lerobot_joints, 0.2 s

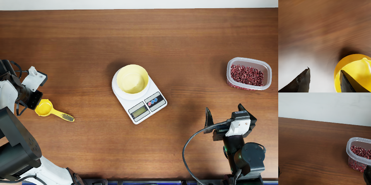R joints 5 2 0 -8 0 -2, 244 -223 164, 98 9 -16, 10 -99 5, 95. L joints 31 105 66 -40 1 55, 316 439 52, 18 9 -98, -37 -92 -15, 38. Camera 29 35 908, 34 1 -94, 0 -100 -1
{"right_j1.pos": 4.9, "right_j2.pos": 1.9, "right_j3.pos": 0.2, "right_j4.pos": -8.0, "right_j5.pos": 0.0, "right_j6.pos": -2.4, "right_grip.pos": 100, "left_j1.pos": 30.7, "left_j2.pos": 104.7, "left_j3.pos": 66.5, "left_j4.pos": -39.5, "left_j5.pos": 0.7, "left_j6.pos": 54.9, "left_grip.pos": 40}

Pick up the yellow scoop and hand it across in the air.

{"right_j1.pos": 4.9, "right_j2.pos": 1.9, "right_j3.pos": 0.2, "right_j4.pos": -8.0, "right_j5.pos": 0.0, "right_j6.pos": -2.4, "right_grip.pos": 100, "left_j1.pos": 31.0, "left_j2.pos": 106.0, "left_j3.pos": 63.4, "left_j4.pos": -37.1, "left_j5.pos": 2.0, "left_j6.pos": 55.5, "left_grip.pos": 40}
